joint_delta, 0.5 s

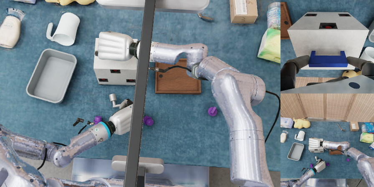R joints 94 -90 -3 -51 -110 43 10, 459 113 191, 31 2 -95, -7 100 0, 68, tips 1 89 127, -10 147 141, -17 88 82, -34 80 76, -54 84 76. L joints -31 -101 -6 -95 79 43 109, 307 74 33, 50 22 -84, 30 -95 -6, 19, tips -10 101 118, 7 118 145, 12 80 78, 30 77 73, 48 81 67. Camera 2 -10 1221, 30 3 -95, 9 -100 0

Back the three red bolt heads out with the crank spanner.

R500500500500500500500455t500500500i500500500 L344630507404232409662481t500500500i500500500
